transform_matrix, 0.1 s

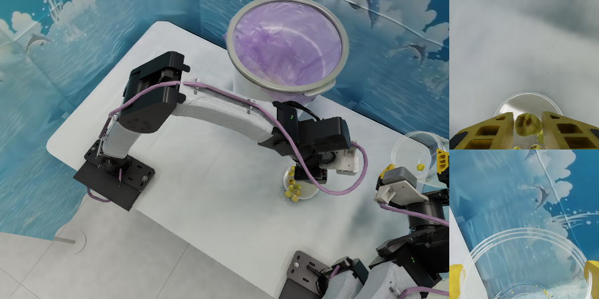R 271 -318 226, 93 37 -4, 19 -38 91, 93. L 219 -177 97, 19 -54 -82, -95 -33 -1, 21. Camera -99 -69 758, 35 18 -92, 49 -87 1
right matrix: -0.322 0.192 0.927 0.271 0.847 -0.379 0.373 -0.318 0.423 0.905 -0.041 0.226; gripper: 0.093
left matrix: 0.263 -0.945 0.194 0.219 -0.777 -0.327 -0.538 -0.177 0.571 -0.009 -0.821 0.097; gripper: 0.021

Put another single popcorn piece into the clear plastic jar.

right matrix: -0.323 0.191 0.927 0.271 0.847 -0.378 0.373 -0.318 0.422 0.906 -0.040 0.226; gripper: 0.086
left matrix: 0.238 -0.941 0.239 0.231 -0.694 -0.337 -0.636 -0.193 0.680 -0.014 -0.733 0.142; gripper: 0.018
